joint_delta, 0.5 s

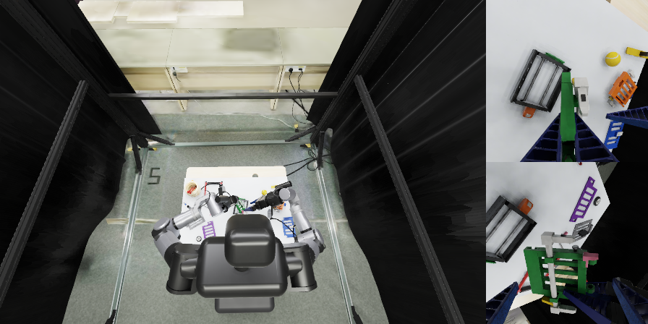R joints -22 -31 16 -89 -85 82 68, 297 -49 189, -17 76 -62, -56 44 70, 103. L joints -34 42 -47 -116 43 68 3, 334 29 175, 28 -40 -87, 32 -82 48, 13. Camera 40 -1 1440, 42 -1 -91, -2 -100 1

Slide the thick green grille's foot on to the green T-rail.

R500500500500500500500499 L473442552650558547431487
